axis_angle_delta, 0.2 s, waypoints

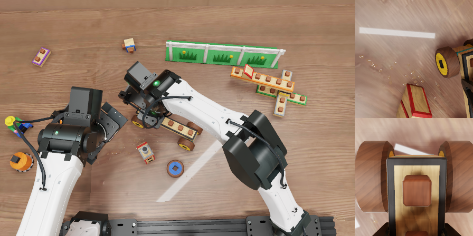R 328 106 60, 10 19 -98, 88 -47 0, 31. L 247 217 164, 36 -4 -93, 70 -65 30, 93. Camera 20 38 903, 33 -1 -94, -2 -100 0

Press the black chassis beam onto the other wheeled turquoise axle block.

right position: -0.1 -0.2 -0.2; rotation: -0.82 0.56 -0.09 0.5; gripper: 0.0
left position: 0.0 0.0 0.0; gripper: 9.3
